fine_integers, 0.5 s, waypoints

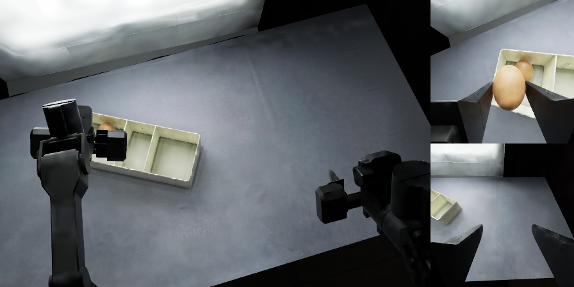R 353 -256 274, 74 -1 -67, -1 -100 1, 72. L 607 227 115, 56 5 -83, -22 -95 -21, 41. Camera 225 29 974, 32 -9 -94, -26 -97 0
35265,-25554,27437,28626,-141,12675,7173,60744,22733,11456,-28451,4165,-8633,4127

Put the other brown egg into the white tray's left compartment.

35247,-25538,27496,28617,-133,12691,0,60751,22824,8060,-28664,4239,-7949,3588
